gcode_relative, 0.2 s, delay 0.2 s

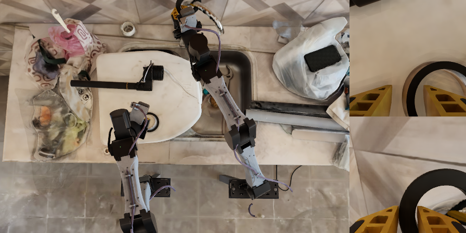R 635 100 334, 93 36 1, 36 -93 5, 18. L 278 245 154, 54 -20 -82, -35 -94 0, 31. Camera 113 107 1343, 14 0 -99, 2 -100 0

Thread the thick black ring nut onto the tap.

T1 G91 G1 X0.6 Y-2.3 Z-16.5 A-7.8 B0.5 C5.3 S0.0
T2 G91 G1 X0.0 Y0.0 Z0.0 A0.0 B0.0 C0.0 S30.9
